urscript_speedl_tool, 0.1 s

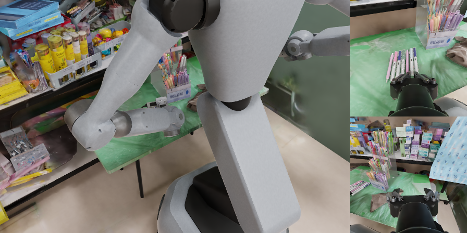R 295 760 1176, -60 55 58, 68 -4 74, 90. L -74 958 939, -18 74 65, 96 0 26, 11. Camera 968, 0 70 72, 100 0 0

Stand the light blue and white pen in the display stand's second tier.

speedl(in_tool([0.000, 0.000, 0.000, 0.00, 0.00, 0.00]), a=5) # right
rq_move(0) # right
speedl(in_tool([0.068, -0.013, -0.116, 0.00, 0.00, 0.00]), a=5) # left
rq_move(255) # left
